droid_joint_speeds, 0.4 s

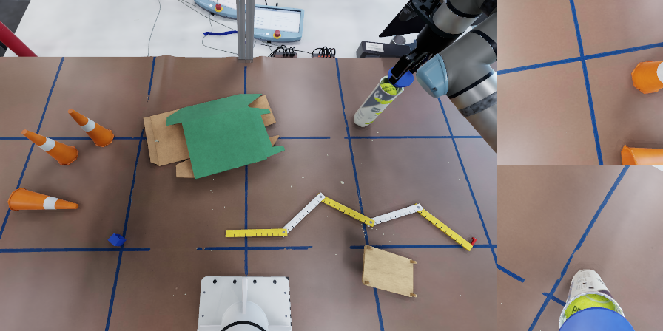R joints 72 -58 89 -102 131 -4, 667 -470 253, 1 0 -100, 50 -87 0, 73. L joints -90 -82 -100 -93 -136 6, 454 814 227, 5 1 -100, -19 -98 -2, 88. Camera 188 -8 796, 35 -1 -94, -2 -100 1

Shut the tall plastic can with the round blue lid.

[0.00, 0.02, -0.02, -0.03, 0.00, -0.02, 0.62, 0.00, 0.00, 0.00, 0.00, 0.00, 0.00, 0.00]
